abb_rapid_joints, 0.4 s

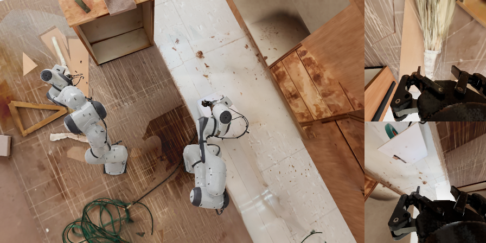R joints -5 -63 -6 -163 -2 128 -11, 349 -368 395, 47 0 -88, 1 100 1, 88. L joints 5 26 30 -115 -30 149 33, 548 680 140, 23 10 -97, -36 93 1, 88. Camera -7 0 1842, 15 -12 -98, -1 -99 12
T_ROB_R: MoveAbsJ [-5.3,-62.8,-6.2,-162.9,-1.6,128.4,-10.5], vmax, fine, tool0;
T_ROB_R: g_MoveTo 87.8;
T_ROB_L: MoveAbsJ [5.3,25.8,29.9,-115.3,-30.2,149.1,32.7], vmax, fine, tool0;
T_ROB_L: g_MoveTo 87.8;

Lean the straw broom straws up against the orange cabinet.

T_ROB_L: MoveAbsJ [7.1,28.0,28.2,-113.5,-32.2,149.5,34.3], vmax, fine, tool0;
